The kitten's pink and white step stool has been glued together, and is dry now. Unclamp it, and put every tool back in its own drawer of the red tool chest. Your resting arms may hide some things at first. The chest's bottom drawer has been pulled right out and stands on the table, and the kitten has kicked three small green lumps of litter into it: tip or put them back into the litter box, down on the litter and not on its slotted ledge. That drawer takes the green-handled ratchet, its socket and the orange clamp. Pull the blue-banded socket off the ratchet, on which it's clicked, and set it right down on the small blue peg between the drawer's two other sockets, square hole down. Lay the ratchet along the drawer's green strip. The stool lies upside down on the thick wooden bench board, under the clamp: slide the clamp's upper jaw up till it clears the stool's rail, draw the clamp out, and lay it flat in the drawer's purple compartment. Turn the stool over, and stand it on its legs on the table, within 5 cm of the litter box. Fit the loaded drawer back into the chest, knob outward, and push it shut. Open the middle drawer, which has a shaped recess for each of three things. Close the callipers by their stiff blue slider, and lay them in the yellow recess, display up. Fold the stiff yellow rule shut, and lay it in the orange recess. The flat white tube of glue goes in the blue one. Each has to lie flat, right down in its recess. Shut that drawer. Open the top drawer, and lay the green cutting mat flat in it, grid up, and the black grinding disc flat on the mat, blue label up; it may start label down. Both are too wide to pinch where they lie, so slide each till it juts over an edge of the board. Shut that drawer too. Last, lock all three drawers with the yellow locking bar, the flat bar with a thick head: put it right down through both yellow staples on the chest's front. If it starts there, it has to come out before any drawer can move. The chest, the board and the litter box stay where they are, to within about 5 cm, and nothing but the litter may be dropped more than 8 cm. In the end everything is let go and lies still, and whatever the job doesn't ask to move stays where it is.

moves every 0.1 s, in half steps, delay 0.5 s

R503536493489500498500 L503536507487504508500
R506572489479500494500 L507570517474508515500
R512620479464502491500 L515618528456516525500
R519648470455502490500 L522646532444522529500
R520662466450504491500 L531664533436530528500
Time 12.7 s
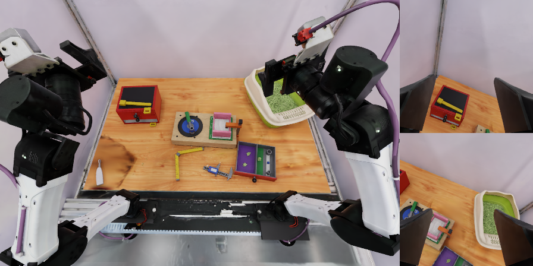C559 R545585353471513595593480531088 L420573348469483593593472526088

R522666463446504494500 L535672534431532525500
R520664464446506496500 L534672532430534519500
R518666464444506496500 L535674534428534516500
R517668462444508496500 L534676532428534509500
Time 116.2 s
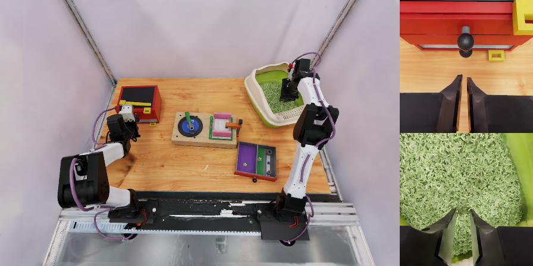C559 R602695418506587549599503483018 L414697376496553585600501504007

R508482509506504497490
R504482509506502497490
R501484508
R501484506
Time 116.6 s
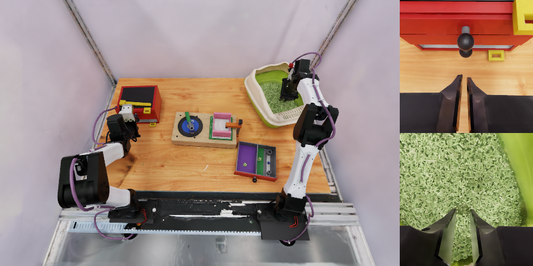C559 R603695419508586551598502481018 L414697376496553585600501504007

R499486504
R499486504
R498492500
R498492500
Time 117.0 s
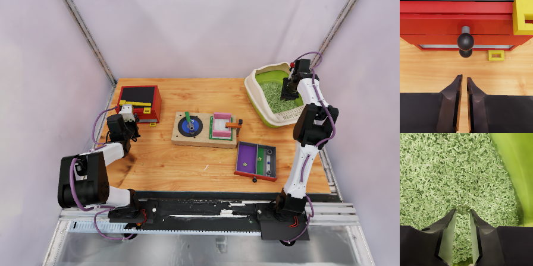C559 R605695420511585552598500479018 L414697376496553585600501504007

R498494500
R498494500
R498494500
R498496498
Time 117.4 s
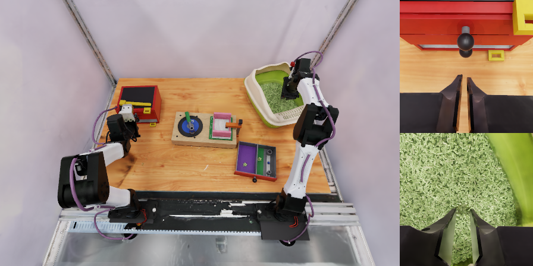C559 R605693420511584553598500479018 L414697376496553585600501504007

R497498496
R497500496
R497500496
hold
R497500496
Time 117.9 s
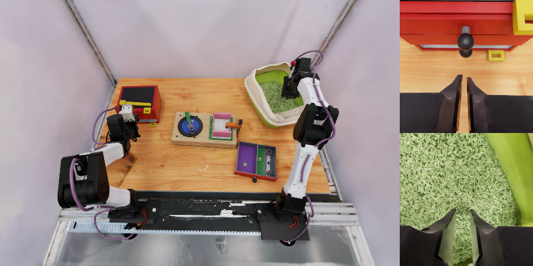C559 R605693421511584553598500479018 L414697376496553585600501504007

hold
R497504496
R497506496
R497508496
R499508496
R499508496498500500521
R499508496498500500521
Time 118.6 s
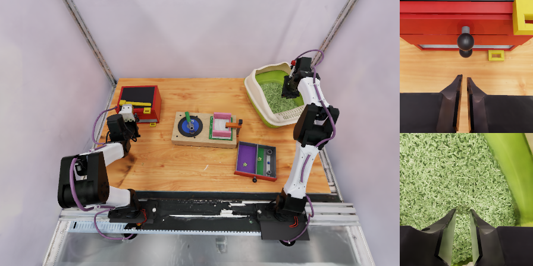C559 R605692421512583554598500479018 L414697376496553585600501504007

R500506498498500500520
hold
hold
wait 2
R500468502
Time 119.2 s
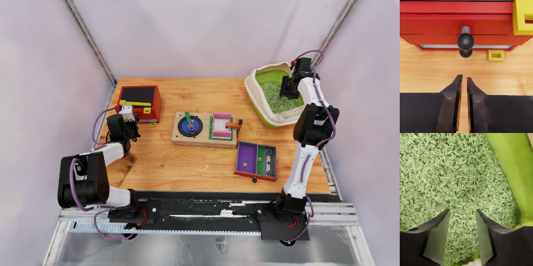C559 R605693420511584553598500479037 L414697376496553585600501504007

R498438502
R490404490498492498500
R483394473493484497500
R459440420479460494500
R436482376466440492500
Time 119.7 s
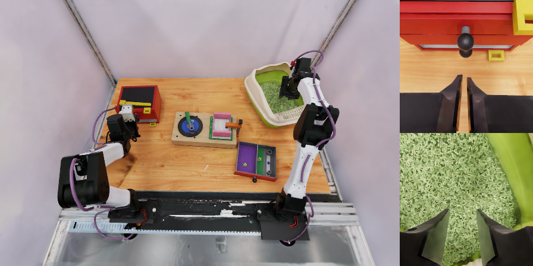C559 R605693420511584553598500479038 L414697376496553585600501504007

R416506347462422491500
R408500346468414490500
R409494360478408490500
R412498366480408492500
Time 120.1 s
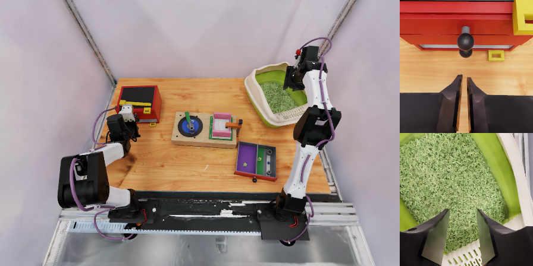C559 R605674420511582557599498483038 L414697376496553585600501504007

R422504376481414495500
R428510387481422497500
R433528394484428501500
R436542396482432501500
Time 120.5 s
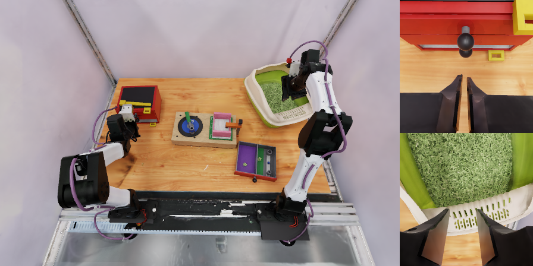C559 R593673396498590544598493519038 L414697376496553585600501504007

R436562398484436503500
R437570402487436505500
R434586396489434506500
R432592399492430510500
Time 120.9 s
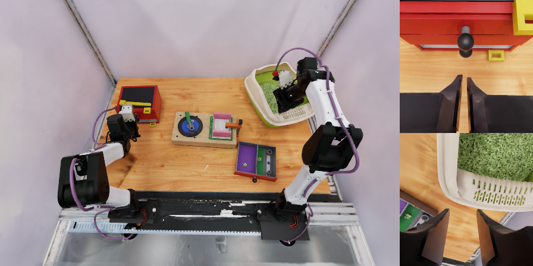C559 R584671379487592536584492553038 L414697376496553585600501504007

R428590396496426511500
R423584394498424513500
R430570407501432514500
R439556422501440514500
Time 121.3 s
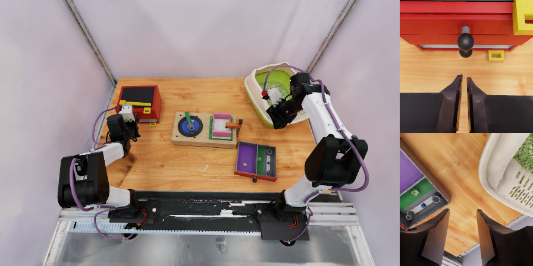C559 R576679361478595523566497575038 L414697376496553585600501504007

R457536457500460512500
R472524479498476511500
R480516492496488509500
R484514491494492509500
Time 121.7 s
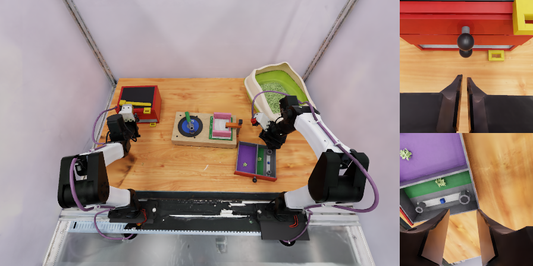C559 R567692343470595511537501593038 L414697376496553585600501504007

R485514486491494508500
R485516485491496508500
R489516486491496506500
R491514485491498504500
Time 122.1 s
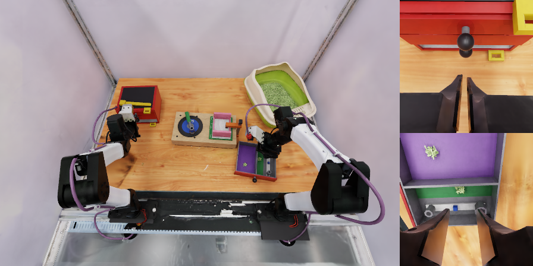C559 R564694339466594509523499597038 L414697376496553585600501504007

R494510491492498501500
R497506494
R499502494
R501500496
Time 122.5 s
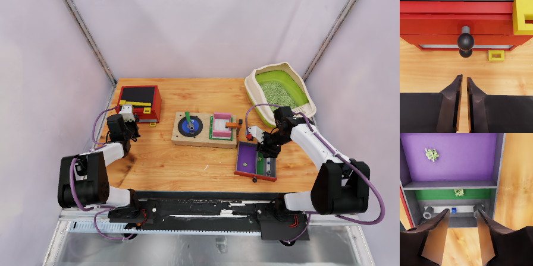C559 R563695338464593508521500598038 L414697376496553585600501504007

R501498496
R501498496
hold
hold
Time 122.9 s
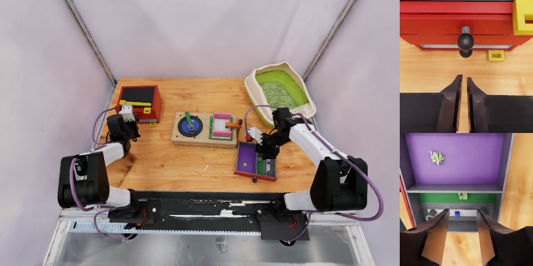C559 R562696337463593505520502598038 L414697376496553585600501504007

hold
hold
hold
R503498504
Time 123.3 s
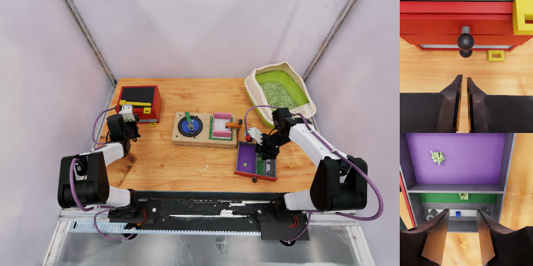C559 R562696337463593505520503598038 L414697376496553585600501504007

R503498504
R501498504
hold
R501498504
R501498504
R503516504
R503534504
R503534504
R502544502
R503542504
R503544506
R503538504
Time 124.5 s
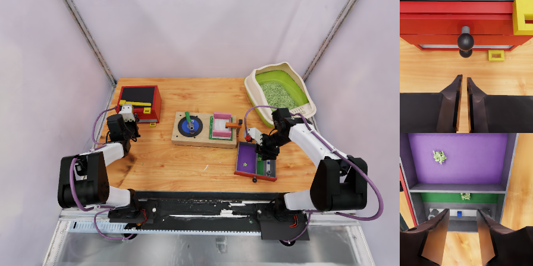C559 R562697337463593505520503598038 L414697376496553585600501504007

R503532506
R503528506
R503530504
R504532501
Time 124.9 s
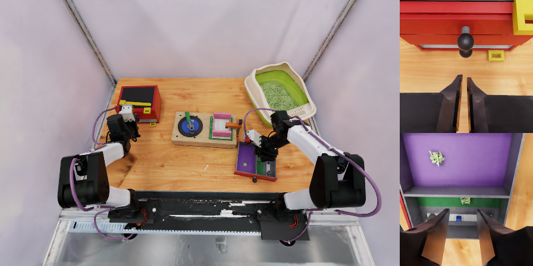C559 R562702336463593504520504598038 L414697376496553585600501504007

R504532501
R504526501
R504520501
R504514501
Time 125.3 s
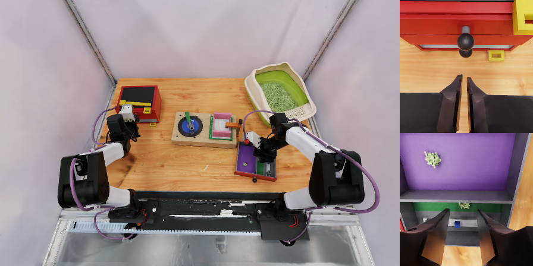C559 R562705337463593504520504598038 L414697376496553585600501504007

R504512501
R504514499
R504512497
R502508500
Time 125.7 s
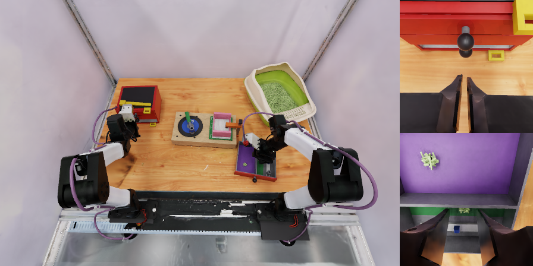C559 R562707337463593504520504598038 L414697376496553585600501504007

hold
hold
hold
R502498502
